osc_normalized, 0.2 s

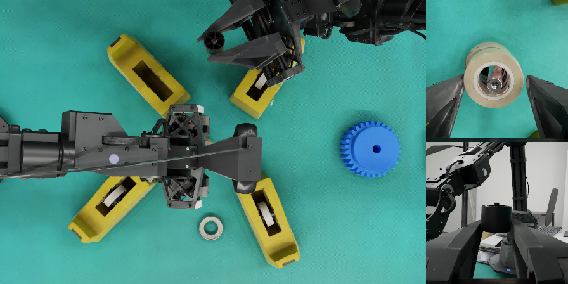R 132 13 224, -40 81 44, 90 43 3, 22. L -8 38 52, 0 -23 -97, -100 1 0, 52. Camera -1 13 722, 2 0 -100, 1 -100 0

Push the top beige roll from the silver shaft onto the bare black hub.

[0.000, 0.000, -0.001, 0.000, 0.000, 0.000, 1.00, -0.004, -0.004, 0.022, -0.019, -0.001, 0.001, 0.68]
